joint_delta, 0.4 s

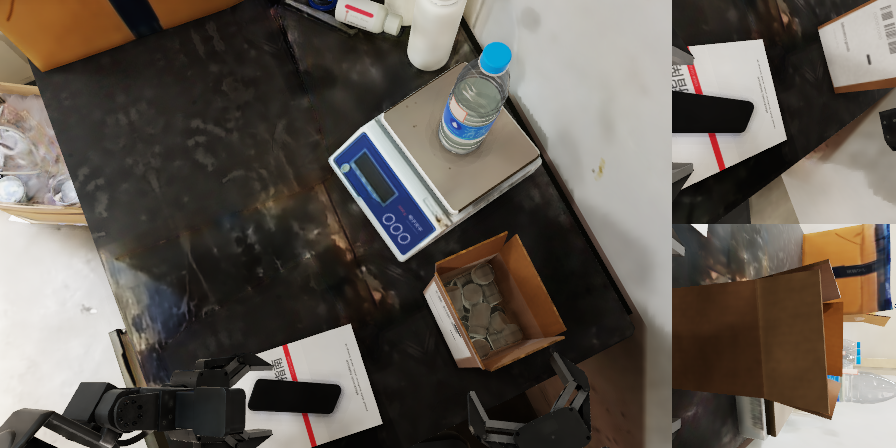R joints 57 -17 -8 -139 -14 3 9, 290 -226 92, 92 28 -26, 29 -96 0, 107. L joints -11 54 -33 -138 6 44 -62, 282 82 71, -6 -65 -76, -99 10 0, 72. Camera 311 -36 866, 23 0 -97, -12 -99 -3

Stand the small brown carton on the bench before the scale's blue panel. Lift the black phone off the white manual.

R501484505502491494486500 L456488450532477476469497
